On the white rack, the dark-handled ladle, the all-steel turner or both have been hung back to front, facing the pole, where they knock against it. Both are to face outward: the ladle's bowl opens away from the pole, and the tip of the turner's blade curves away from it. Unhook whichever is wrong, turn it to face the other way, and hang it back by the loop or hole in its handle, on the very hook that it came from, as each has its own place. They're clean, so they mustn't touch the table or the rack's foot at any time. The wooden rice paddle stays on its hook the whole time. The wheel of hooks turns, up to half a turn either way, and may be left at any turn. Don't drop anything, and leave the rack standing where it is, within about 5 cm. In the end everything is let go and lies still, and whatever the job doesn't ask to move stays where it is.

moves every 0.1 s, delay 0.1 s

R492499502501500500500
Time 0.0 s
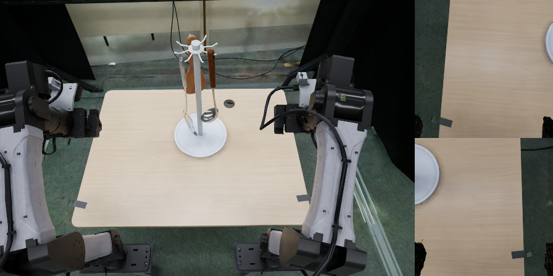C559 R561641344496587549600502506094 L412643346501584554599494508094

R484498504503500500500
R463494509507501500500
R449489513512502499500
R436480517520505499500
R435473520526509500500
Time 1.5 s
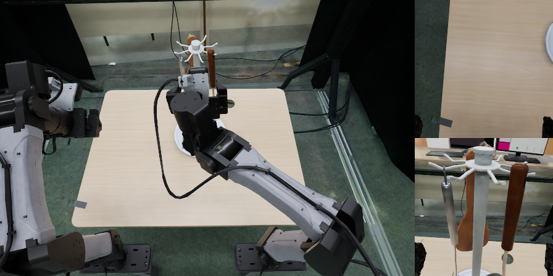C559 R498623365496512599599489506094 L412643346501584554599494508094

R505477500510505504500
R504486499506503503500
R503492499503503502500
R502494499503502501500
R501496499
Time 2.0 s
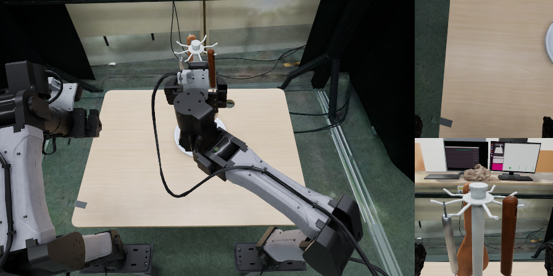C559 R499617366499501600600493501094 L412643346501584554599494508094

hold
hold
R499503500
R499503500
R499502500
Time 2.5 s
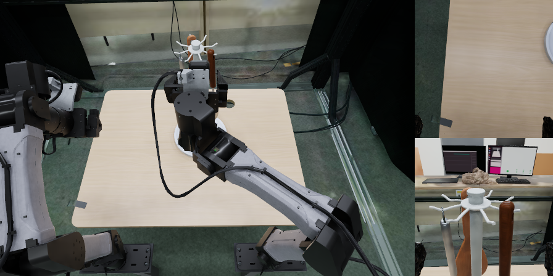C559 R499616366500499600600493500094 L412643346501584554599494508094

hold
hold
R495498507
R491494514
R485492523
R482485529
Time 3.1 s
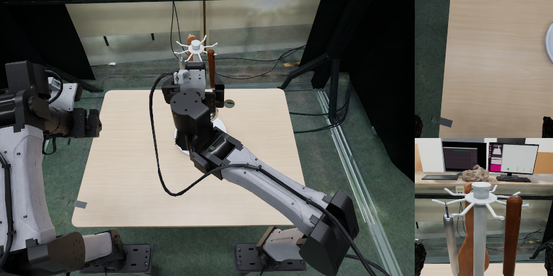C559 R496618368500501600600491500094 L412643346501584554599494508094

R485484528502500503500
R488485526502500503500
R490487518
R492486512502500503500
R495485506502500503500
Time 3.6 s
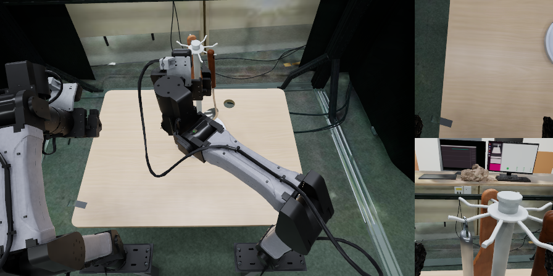C559 R490618376503502600600491497094 L412643346501584554599494508094

R496486502502501503500
R493488500502501503500
R491489499502502502500
R487489498502502502500
R484488499502501503500
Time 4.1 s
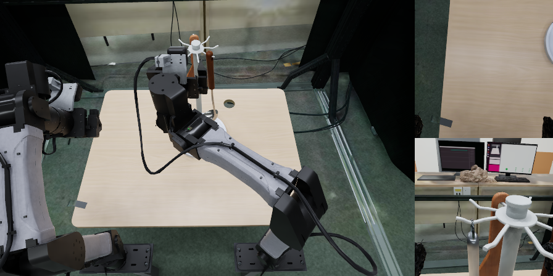C559 R487617377504501600599491496094 L412643346501584554599494508094

R484487501502501503500
R485487503502502503500
R487488503502501503500
R489489503502501503500
R492489500502501503500
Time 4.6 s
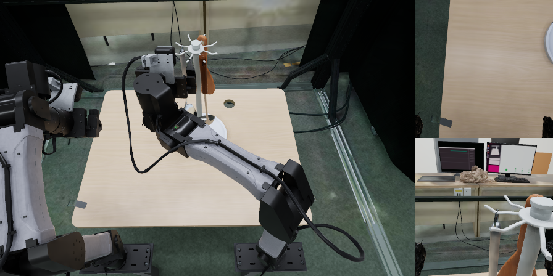C559 R481617378506501600599491494094 L412643346501584554599494508094

R494489498502502503500
R490489487502502503500
R486488478502501503500
R483488472502496504500
R484489471502492504500
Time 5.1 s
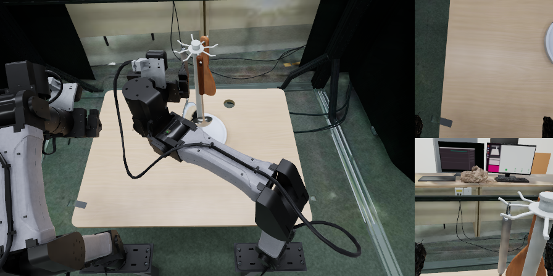C559 R476617373506501600599491494094 L412643346501584554599494508094

R507496469502483504500
R529502466502474503500
R552500476502472505500
R561491490503472508500
R557491504504484507500
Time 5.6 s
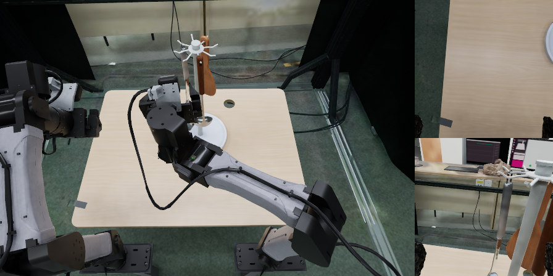C559 R485624363486504599598489515094 L412643346501584554599494508094

R543498508502493504500
R515499505501494503500
R501498501501494502500
R498493498502495503500
R500491498502496503500
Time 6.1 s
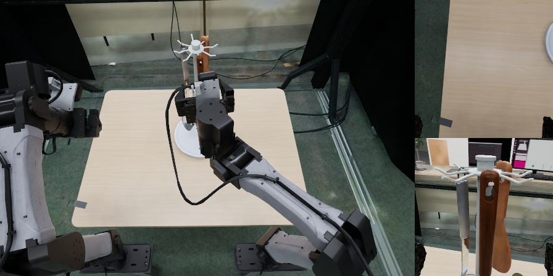C559 R500625366481503598598491519094 L412643346501584554599494508094

R501491498502497503500
R501491498502497503500
R502491498502498503500
R502491497502498503500
R502493498502499502500
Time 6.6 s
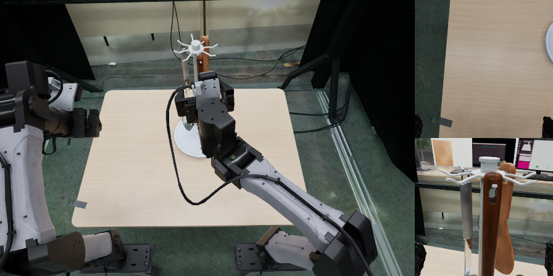C559 R500625366479502598597492522094 L412643346501584554599494508094

R501496499
hold
hold
hold
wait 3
R500506505499499500462
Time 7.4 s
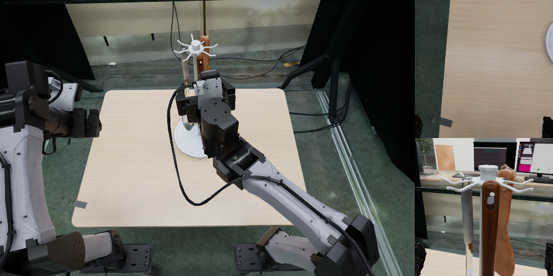C559 R500623366478500597597493522094 L412643346501584554599494508094

R501511508499498500462
R501516513499497500480
R498520516500495500500
R492519522500495500500
R487518527500496500500
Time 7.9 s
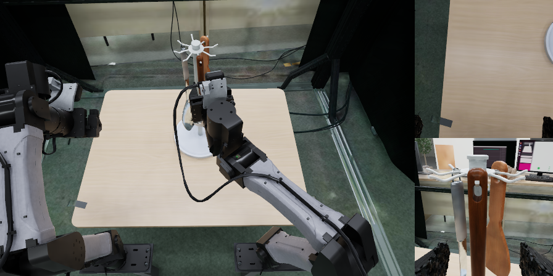C559 R503627370477501597597494523057 L412643346501584554599494508094

R485515527500496500500
R487510524
R491500515502498501500
R493494509502498502500
R494490505503499502500
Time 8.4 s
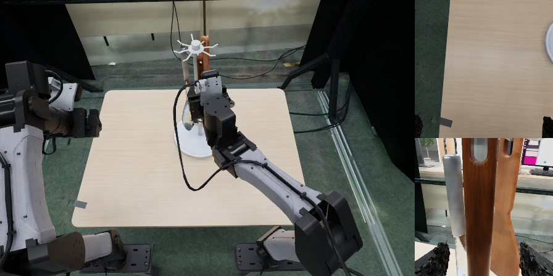C559 R500635378475503597596493526057 L412643346501584554599494508094

R495491504
R496492504
R496493504
R496494504
R497494503
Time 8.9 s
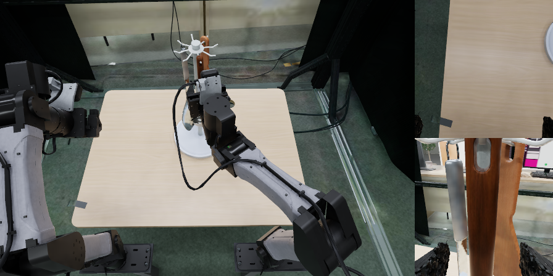C559 R499634379474502597596494526057 L412643346501584554599494508094

R498495501
R499497500
hold
hold
hold
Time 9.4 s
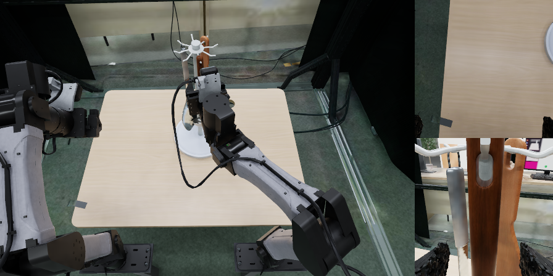C559 R499633379474501597596494526057 L412643346501584554599494508094

R499500500499499500460
R499501500499499500460
R499501500499500499464
R500503500499500499482
R500503500499500499483
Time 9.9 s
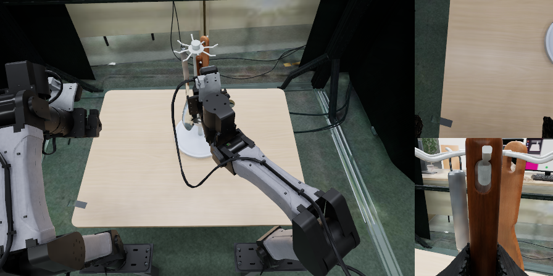C559 R499632379474500596596494526018 L412643346501584554599494508094

R501503500499500499483
R500503500
R500502499497500499490
R501501498496500499490
R501500495492500498490
R502499493490500498490
R503499492490500498490
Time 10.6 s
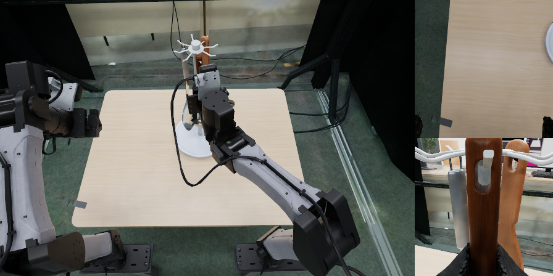C559 R498632379474504596596494527018 L412643346501584554599494508094

R505499491491501498490
R505499492494501499490
R505499492496501499490
R504500493
R504499493
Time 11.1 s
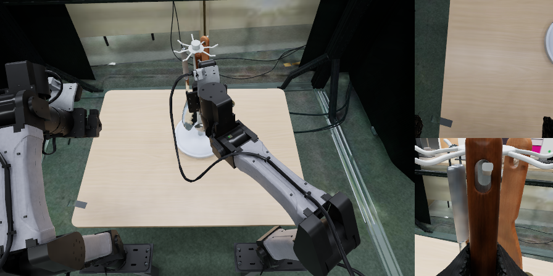C559 R499631379474512596596494527018 L412643346501584554599494508094

R504499493
R504499493
R503499494
R502499496
R501499498
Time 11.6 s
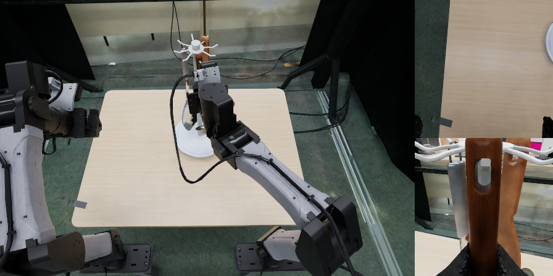C559 R499632377474514595596494527018 L412643346501584554599494508094

R501498500
R501498500
R501498500
hold
R501499500
R502499500
R502499500
R501499500
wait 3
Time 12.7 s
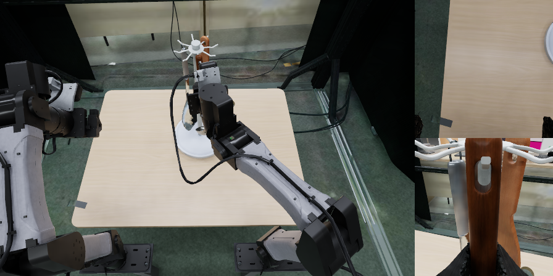C559 R499632377474515595596494527018 L412643346501584554599494508094

hold
hold
hold
R500497500
R500495499
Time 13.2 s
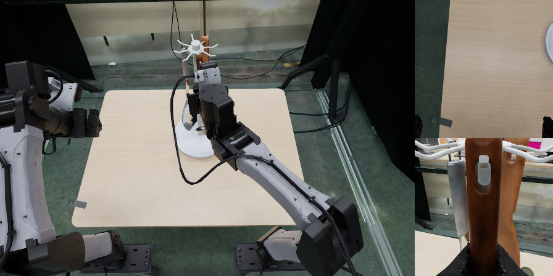C559 R500632377474514596596494527018 L412643346501584554599494508094

R501494496
R502493493
R502492490
R503494489
R502498492
R503498493
R503499493
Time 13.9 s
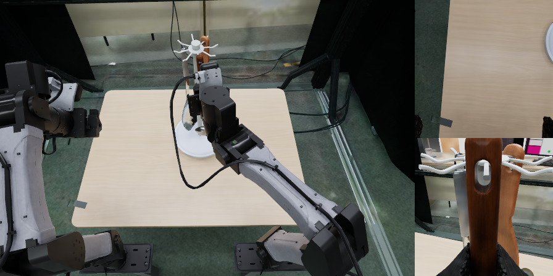C559 R500629373474512596596494527018 L412643346501584554599494508094

R503500493
R503501493
R503502493
R502504495
R501506497
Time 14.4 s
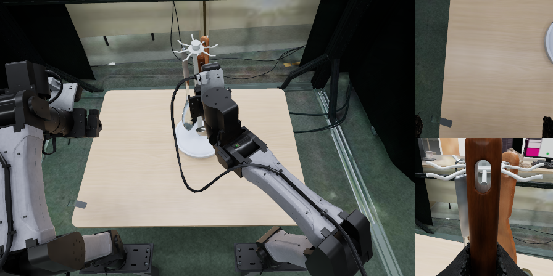C559 R501627371474511596596495527018 L412643346501584554599494508094

R500508499497500498490
R500509499497500498490
R500507499497499499490
R500505500
R500502500
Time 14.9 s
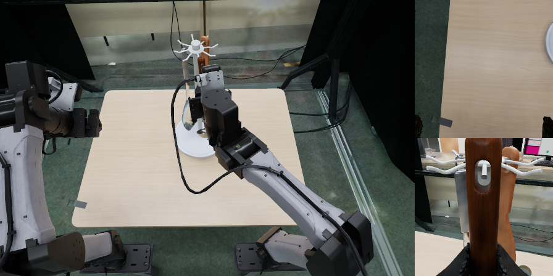C559 R501628370474513596596494527018 L412643346501584554599494508094

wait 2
R499498500
R499498500
R499498500
R499498500
R499498500
R499498500
R499498500
R500498500
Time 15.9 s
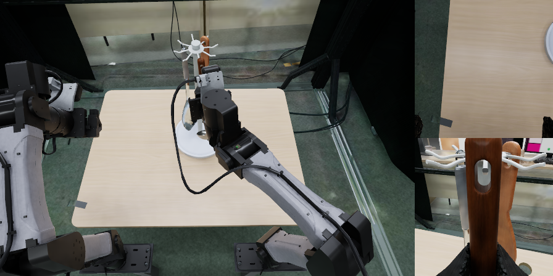C559 R501629370474514596596494527018 L412643346501584554599494508094

hold
hold
R501499497 L506499506503502497462
R502499494 L513497512507504495462
R503500488500499500490 L533491527516512487480
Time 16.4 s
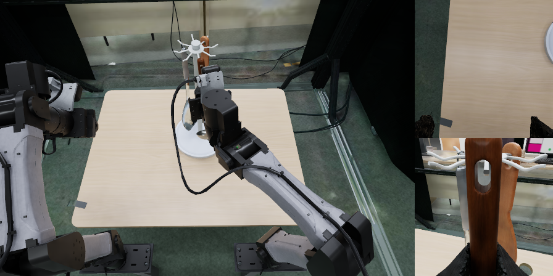C559 R501628370473513595596495528018 L412643346501584554599493508067

R504502484500497499490 L552484539525519480500
R500506481500484500490 L572470541534527473500
R493508480500471500490 L583457538539532469500
R488508476501459500490 L588446524541537468500
R481507471502450500490 L590439512541541468500
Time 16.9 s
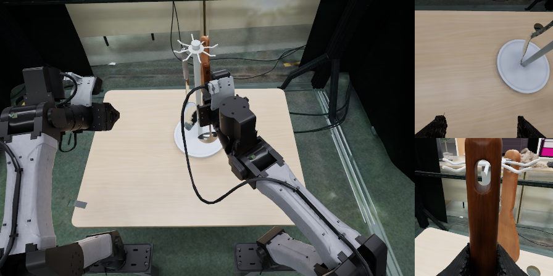C559 R504627365460510591591498540018 L432642360534564569594472480057

R471506460503443501490 L586437492540546470500
R466505450504438502490 L582437475539549472500
R463501437506436503490 L574442454538552475500
R465498427508436504490 L568447437537554478500
R467498421508441504490 L554457425535554482500
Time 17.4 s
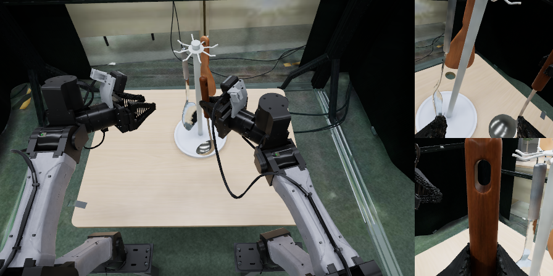C559 R498628354415506552552502585018 L466627359582518555557465426057

R472502420506446503490 L543466417533553486500
R480504436504460502490 L528476428527543491500
R487503451503472501490 L518484440522534495500
R492502469502483500490 L508488460515522497500
R496504484500490500490 L504494473509514498500
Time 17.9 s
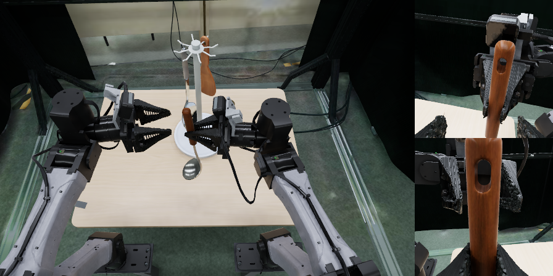C559 R487626332400499502502496600018 L483616337599494510509488401057

R497506494498495499490 L502497482505509499500
R497507498498497499490 L502497486502507500500
R497508500497498499490 L502497488501505500500
R497508500497498499490 L501498489501505500500
R498508501497499499490 L501498491501503500500
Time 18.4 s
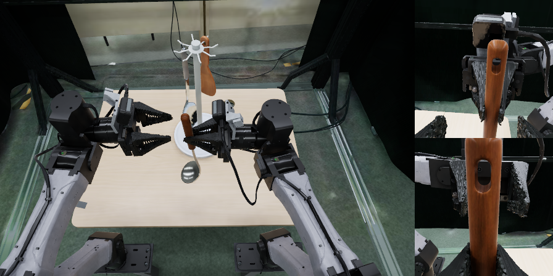C559 R487625329400498497497494600018 L484615333600493502501493400057

R498508502497499499490 L501498494
R499507503 L501499497
R499505503 L500500500
R499503502
hold
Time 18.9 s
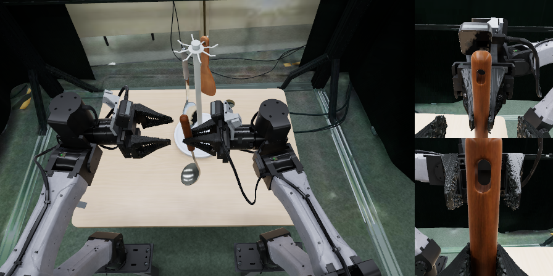C559 R486626329400499495496496600018 L485614331600493499499494400056

hold
hold
hold
hold
hold
hold
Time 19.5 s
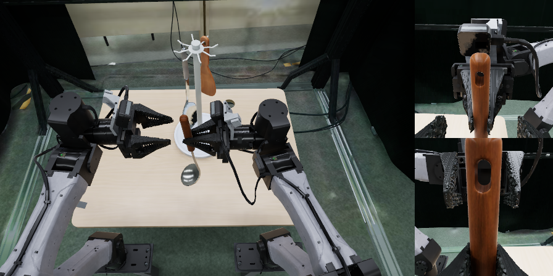C559 R486627329400499495495497600018 L485614330600493499498494400056

hold
hold
L506501502
L512501503
L522502504
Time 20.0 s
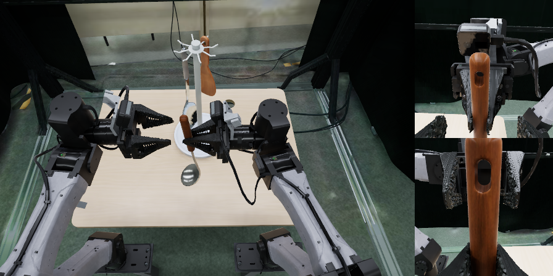C559 R486627329400499495495497600018 L486614330600493498497494400056

L529502507
L528501510500497500500
L524500512501495500500
L514497512502494500500
L507495511503494499500
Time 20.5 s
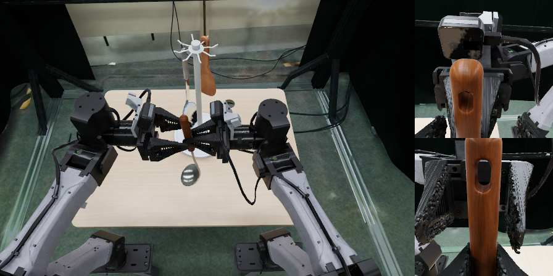C559 R486627329400499495495497600018 L496617329600494494493491401056

L503494510503495499500
L502494508503496499500
L502494506503497499500
L502494506503497499500
L502494504503498499500
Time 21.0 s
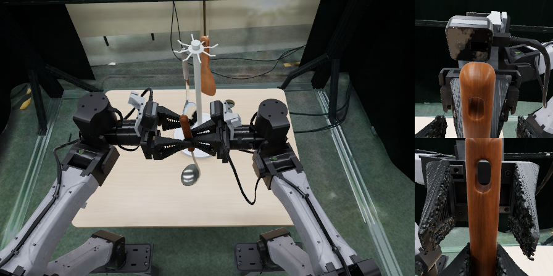C559 R486627329400499495495497600018 L496617331600494497497491400056

L501495503
L501496501
L500497500
L500498500
L500499500501501500460
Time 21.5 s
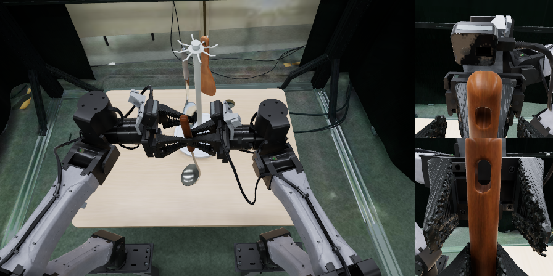C559 R486627329400499495495497600018 L497616332600493499499493400056

L500499500500501500460
L500500499500501500463
L499500500500500500482
L499500500500500500483
L499500500500500500483
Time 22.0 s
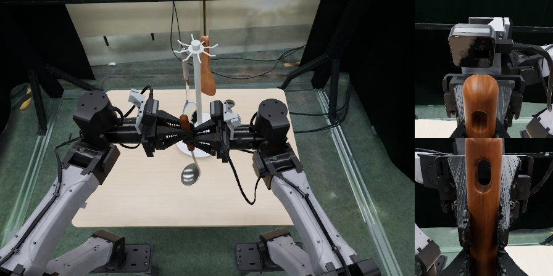C559 R486627330400499496496497600018 L497615331600493498498493400018

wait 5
R501500499500500500540
R501500499500500500540
R501500499500500500540
R502500500500500500539
R509500500500501500533
R517500500500501500514
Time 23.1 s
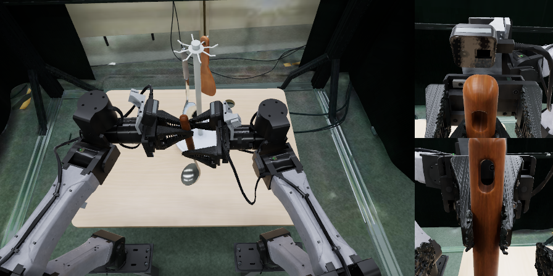C559 R486627329400499495495497600086 L497615331600493498498493400018

R534498516500512500500 L502500508499495501490
R547497529500523500500 L504501515498490501490
R560498539499534500500 L508501532496476503490
R567499542497539501500 L511502546493464505490
R575501540496543501500 L511503555491452507490
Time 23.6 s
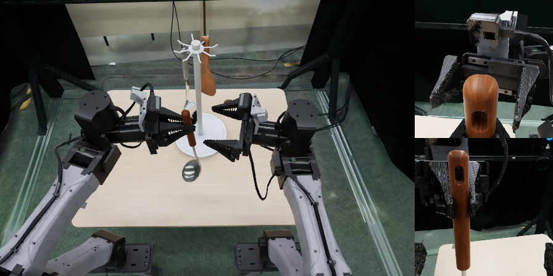C559 R504624338402498519520493598093 L498615336599494510509492401018

R580503538495546502500 L507506561490444508490
R585505531494548503500 L500509561489438509490
R588506524495549503500 L494511561488434509490
R586508514495547503500 L486509557488432509490
R584509507495545504500 L480506553489430508490
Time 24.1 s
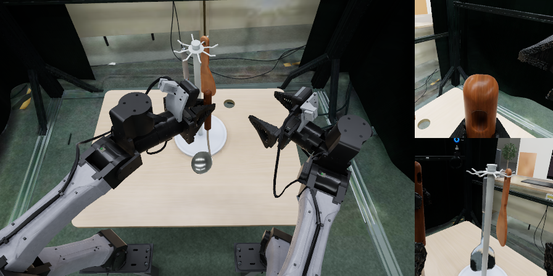C559 R539620348429497571571491570093 L503617353577508563563487424018

R566511503495535504500 L475504546491429507490
R549511501496527504500 L471503538492429507490
R529512502496517504500 L468503529493434507490
R518511502496511503500 L467504520494439507490
R514512503497508503500 L464506516497456507490
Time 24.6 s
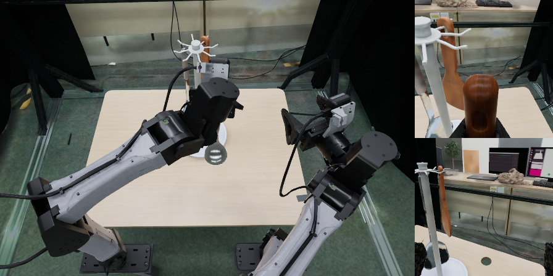C559 R558620347457498590590493542093 L501617368513524596599489489018

R512511503497507503500 L463509515498472507490
R512510503498507502500 L465510508499484508490
R511510503498506502500 L474502508500490505490
R510509502498505502500 L483499505501493503490
R506506501498503501500 L489499502501495503490
